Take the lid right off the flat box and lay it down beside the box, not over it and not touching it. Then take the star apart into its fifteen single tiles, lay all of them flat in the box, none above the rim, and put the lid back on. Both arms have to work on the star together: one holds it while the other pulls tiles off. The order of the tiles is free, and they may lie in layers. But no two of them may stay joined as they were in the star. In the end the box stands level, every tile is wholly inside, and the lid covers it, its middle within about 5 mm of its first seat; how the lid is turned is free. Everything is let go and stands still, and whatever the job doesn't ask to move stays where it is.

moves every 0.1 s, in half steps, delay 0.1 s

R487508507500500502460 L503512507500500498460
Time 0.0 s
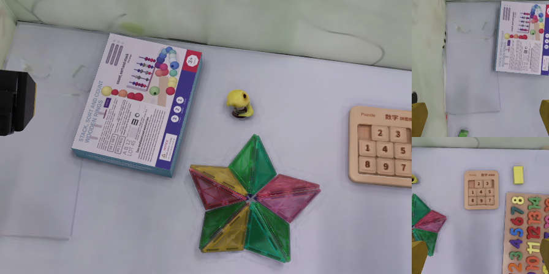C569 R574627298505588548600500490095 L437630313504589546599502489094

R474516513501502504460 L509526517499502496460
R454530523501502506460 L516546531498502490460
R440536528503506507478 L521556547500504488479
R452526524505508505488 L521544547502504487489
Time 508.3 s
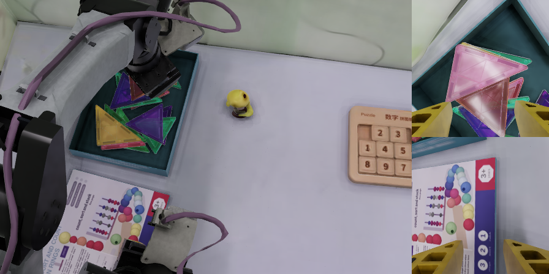C569 R481690279485582556592532478034 L477690353500596528563522425052

L499498504
L501496504
L503496504
L502496502
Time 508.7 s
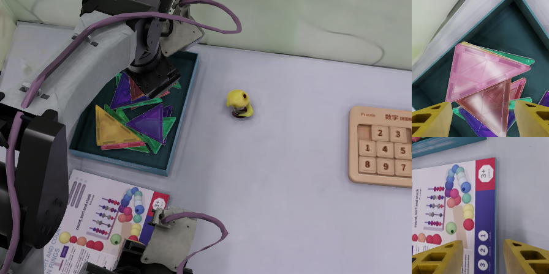C569 R481690279485582556592532478034 L477691353500596528563522425052

hold
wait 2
L502512500502506500505
L504522501502508500505
L504530499502510498500
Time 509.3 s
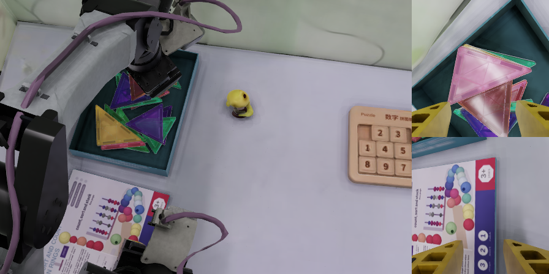C569 R481690279485582556592532478034 L477690354500595530562523425055

L501530494498510500500
L498532492496506501500
L498530492
L498536490
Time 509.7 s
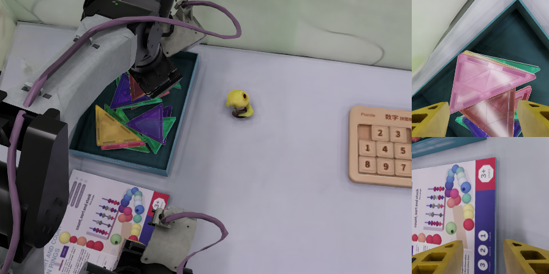C569 R481690279485582556592532478033 L477692356501595532560525424056

L495536487494502499500
L495536487494502499500
L495534487494502499500
L498530488
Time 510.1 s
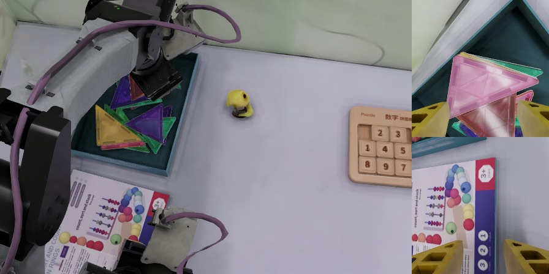C569 R481690279485582556592532478033 L477695355501595532560525424056

L498526488
L496522489494502499500
L495520487494502499500
L495520487494502499500
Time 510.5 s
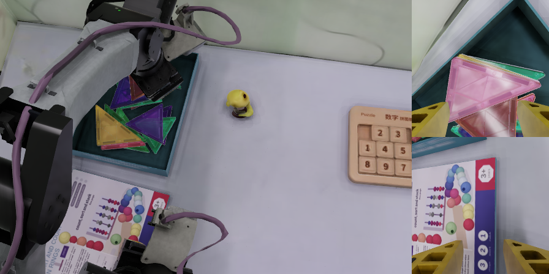C569 R481690279485582556592532478033 L477696356501595532559525424056

L497518486
L500510492
L501504496
hold
